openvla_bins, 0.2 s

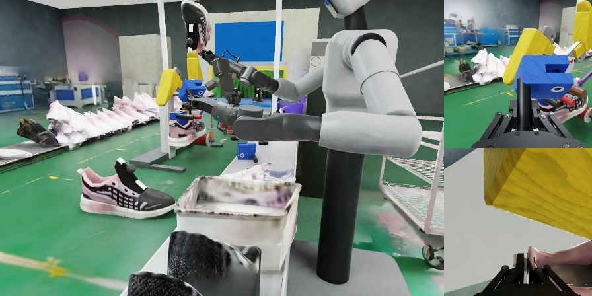R -101 -423 1294, -85 -48 22, -14 -20 -97, 4. L -91 -153 903, -60 -35 72, 79 -14 60, 17. Camera 328, 1 -97 -25

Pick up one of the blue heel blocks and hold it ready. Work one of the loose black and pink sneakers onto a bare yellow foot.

133 149 136 122 142 116 0 128 128 128 128 128 128 0
